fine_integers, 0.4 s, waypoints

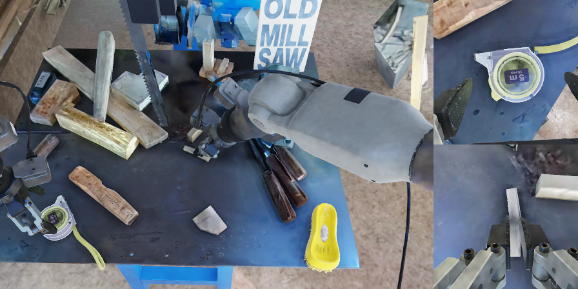R 668 138 14, 25 46 -85, 88 -48 0, 13. L 486 420 59, 10 -18 -98, -86 -51 0, 89. Camera 177 88 710, 59 1 -81, 1 -100 0
66823,13787,1411,-23934,-14181,-6817,1293,48611,42044,5915,26299,-14962,2647,8862

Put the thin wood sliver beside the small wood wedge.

66838,13798,1391,-23900,-14192,-6846,0,48654,42225,6733,26377,-14993,2600,8946
